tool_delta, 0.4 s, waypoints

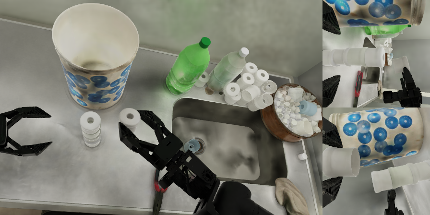R 58 592 232, -73 13 67, -68 -20 -70, 55. L -143 716 219, 96 18 21, 21 0 -98, 78. Camera 984, 23 89 40, 97 -25 0

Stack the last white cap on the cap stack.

R489564566475488476488 L500500500500500500501
